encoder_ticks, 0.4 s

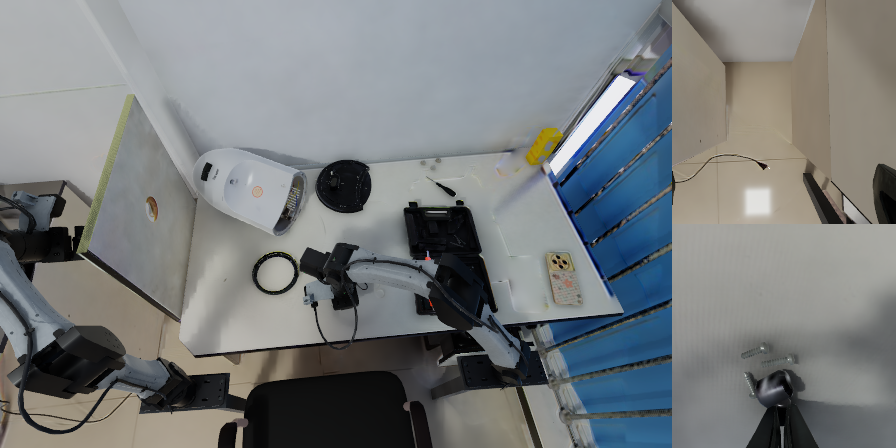R joints 62 132 108 -67 0 -35, 206 -11 20, -1 -2 -100, 99 12 -1, 6. L joints 42 90 110 -89 19 37, 273 568 300, 47 -1 -88, 0 -100 1, 98. Camera -102 15 956, 51 -2 -86, -6 -100 -1
2753,3552,3276,1286,2049,1655,6,2520,3074,3299,1040,2260,2474,98

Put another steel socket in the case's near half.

2751,3549,3304,1255,2049,1653,3,2520,3074,3299,1040,2260,2474,98
